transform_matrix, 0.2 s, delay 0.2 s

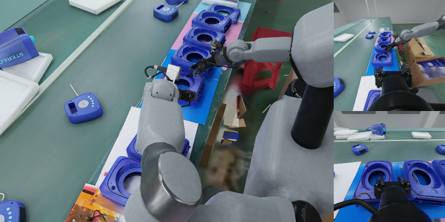R 460 -513 90, 73 0 -68, 0 -100 0, 59. L 388 -202 271, -1 -75 -66, -100 0 1, 79. Camera 193 468 985, 23 -60 -77, -93 -37 0
right matrix: 0.682 0.004 0.731 0.460 0.003 -1.000 0.003 -0.513 0.731 0.000 -0.682 0.090; gripper: 0.059
left matrix: 0.005 -1.000 -0.008 0.388 -0.656 0.002 -0.755 -0.202 0.755 0.009 -0.656 0.271; gripper: 0.079

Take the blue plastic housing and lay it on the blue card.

right matrix: 0.636 0.002 0.772 0.435 0.001 -1.000 0.002 -0.511 0.772 0.000 -0.636 0.138; gripper: 0.060
left matrix: 0.004 -1.000 -0.008 0.388 -0.657 0.003 -0.754 -0.202 0.754 0.008 -0.657 0.271; gripper: 0.080
